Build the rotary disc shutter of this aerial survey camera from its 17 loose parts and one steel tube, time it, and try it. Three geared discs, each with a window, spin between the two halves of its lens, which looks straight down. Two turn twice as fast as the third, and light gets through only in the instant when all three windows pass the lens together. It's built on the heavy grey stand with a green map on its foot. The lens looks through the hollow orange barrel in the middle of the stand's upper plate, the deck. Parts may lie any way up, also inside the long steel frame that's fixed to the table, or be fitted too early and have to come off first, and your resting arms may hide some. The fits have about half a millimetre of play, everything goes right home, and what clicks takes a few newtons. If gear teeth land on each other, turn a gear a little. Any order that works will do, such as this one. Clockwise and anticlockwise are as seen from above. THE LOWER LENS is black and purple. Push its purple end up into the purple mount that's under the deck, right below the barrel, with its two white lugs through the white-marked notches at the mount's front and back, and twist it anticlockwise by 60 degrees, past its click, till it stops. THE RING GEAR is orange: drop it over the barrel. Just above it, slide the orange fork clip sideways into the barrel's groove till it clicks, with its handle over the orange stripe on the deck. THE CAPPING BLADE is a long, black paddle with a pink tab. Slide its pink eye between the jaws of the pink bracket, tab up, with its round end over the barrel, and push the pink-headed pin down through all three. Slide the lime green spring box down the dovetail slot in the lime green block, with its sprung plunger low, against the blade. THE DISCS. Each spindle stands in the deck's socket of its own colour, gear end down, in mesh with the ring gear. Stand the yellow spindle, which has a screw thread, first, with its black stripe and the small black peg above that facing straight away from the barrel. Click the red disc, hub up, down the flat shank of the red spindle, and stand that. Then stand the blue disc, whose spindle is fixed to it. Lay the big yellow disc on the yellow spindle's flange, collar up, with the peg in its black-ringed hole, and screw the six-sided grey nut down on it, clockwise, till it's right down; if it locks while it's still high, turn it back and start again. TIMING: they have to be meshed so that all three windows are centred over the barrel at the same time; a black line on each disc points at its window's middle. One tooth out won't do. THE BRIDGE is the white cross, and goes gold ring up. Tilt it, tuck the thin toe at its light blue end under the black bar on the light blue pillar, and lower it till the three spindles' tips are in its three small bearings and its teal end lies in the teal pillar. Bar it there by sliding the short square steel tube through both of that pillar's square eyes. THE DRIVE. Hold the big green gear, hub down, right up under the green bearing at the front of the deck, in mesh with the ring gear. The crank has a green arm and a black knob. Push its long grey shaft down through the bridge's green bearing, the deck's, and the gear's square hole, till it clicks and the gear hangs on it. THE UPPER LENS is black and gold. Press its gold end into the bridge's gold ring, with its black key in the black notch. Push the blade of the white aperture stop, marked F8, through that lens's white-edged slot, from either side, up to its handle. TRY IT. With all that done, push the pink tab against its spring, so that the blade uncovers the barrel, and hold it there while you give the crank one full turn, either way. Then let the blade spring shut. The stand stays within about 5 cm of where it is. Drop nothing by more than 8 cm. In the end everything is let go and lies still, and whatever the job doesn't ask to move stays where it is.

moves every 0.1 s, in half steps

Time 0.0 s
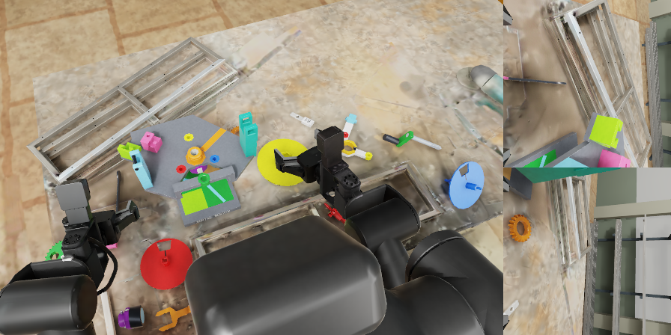C559 R521682381453526584587499549107e581681258 L418689338485561578598498520107e438683228

R490476484496486495500 L517466493500516500500
R483450468493474492500 L536434487502530501500
R483426467497472489500e558488562 L532410490505532503500
R483430467495470488500e556486574 L533412488504534502500
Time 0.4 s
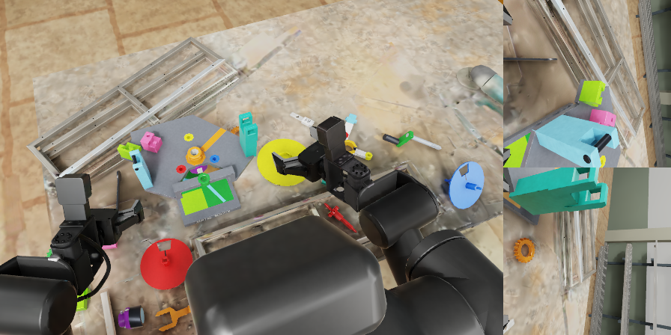C559 R517674374440535572577498564107e588680266 L427678336502560580600497500107e427679230

R484430469496470487500 L529408483502536501500e367428510
R483428468497470489500 L530400482503538504500e375420514
R483426468497470489500 L532400483503538504500e394418522
R483428471497472489500 L527408487505534503500
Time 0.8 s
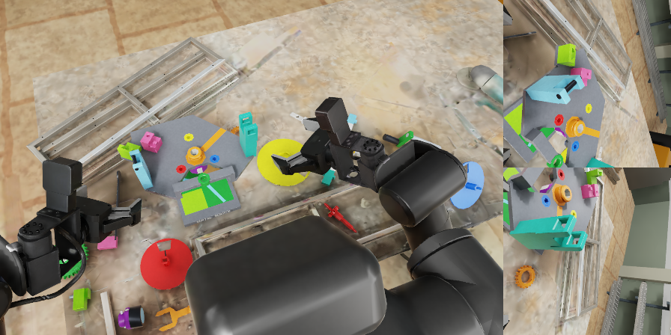C559 R512662366429545554559497580107e593677284 L435659332524559577596497472107e405664233

R483424471497472492500 L532416490504532502500
R482424470496470491500 L535416489504534502500e435420525
R483426471497472489500e568398625 L532416490504534502500e438414520
R489424469494468486500e580370627 L532418487503532504500
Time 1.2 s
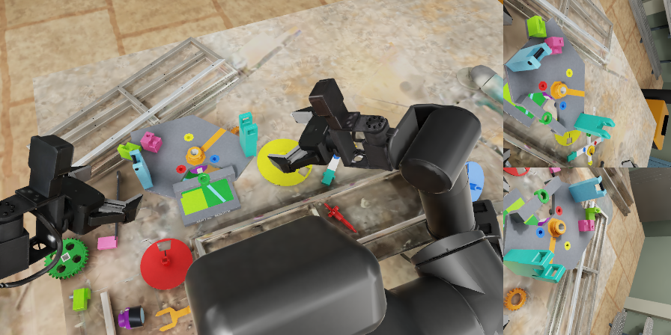C559 R508652359423551538543497590107e596667303 L443643329543558569586498449107e394650237

R495426470493472487500e566378607 L521450495502518501500
R499436479496480491500e553396577 L502482501e478464486
R501454494498488495500e538424544 Le479466467
R498476499499492497500 L498504499
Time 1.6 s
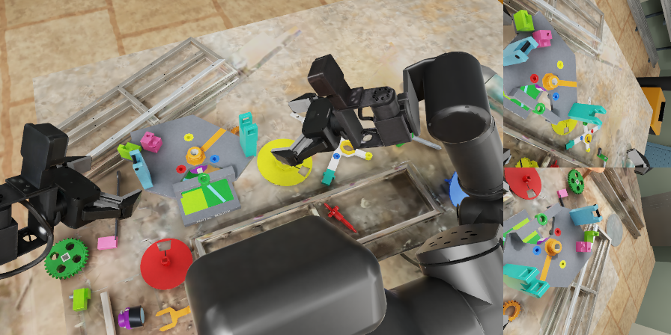C559 R507642355421556526530498595107e606650316 L444638328546557568583499445107e390643237

R497488494499494497500 L503504499
R495488493499494497500e529454508 Le486472475
R497488494497494496500e537444506 Le480458465
R500490496497494496500 L496506498
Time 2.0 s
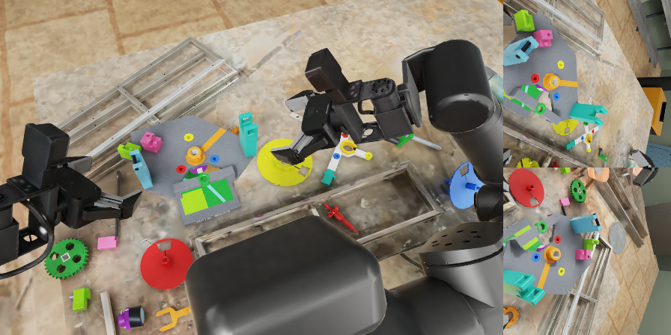C559 R506639353421557521526499597107e611642318 L444638328546558568583499445107e388639233

R498492499
Re517476498 Le487470477
Re518478496 Le487470477
R503504499
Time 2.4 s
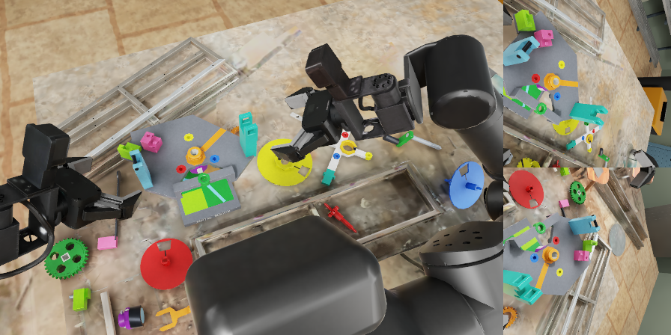C559 R506638353421557521525499597107e613639318 L444638328546558568583499445107e387636231

R499504497
hold
hold
hold
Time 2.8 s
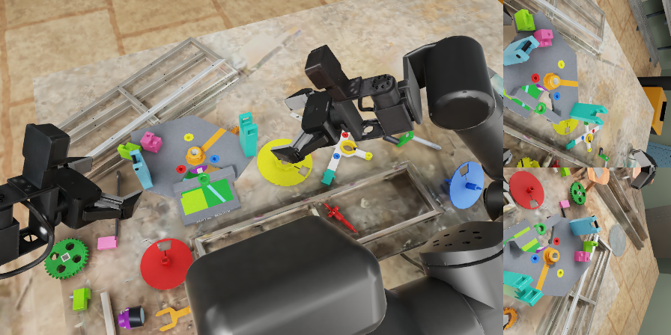C559 R506639353421557521525499597107e613639318 L444638328546558568583499445107e386636231

hold
hold
hold
R506516523499502497500
R513530549
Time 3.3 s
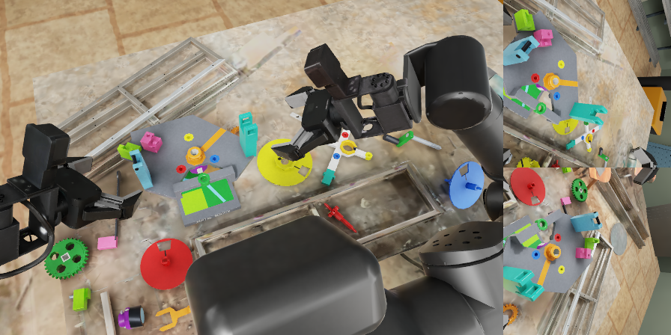C559 R507640357422558521525498597107e613639318 L444638328546558568583499445107e386636231

R515538557497502496500e522482489
R511528535e525470491
R515536537497504494493
R512544547497502494493
